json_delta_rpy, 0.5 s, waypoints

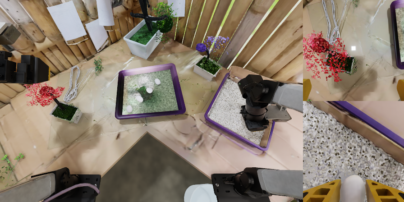R 220 -414 52, -10 -50 -86, -100 5 9, 26. L 272 348 307, 46 -2 -89, -3 -100 1, 94. Camera 48 15 560, 49 0 -87, 0 -100 0

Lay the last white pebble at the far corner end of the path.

{"right": {"position": {"x": 16.0, "y": 9.1, "z": 56.0}, "rotation": {"roll": 0.1, "pitch": -4.6, "yaw": -0.2}, "grip": 0.01}, "left": {"position": {"x": 0.0, "y": 0.1, "z": 0.2}}}
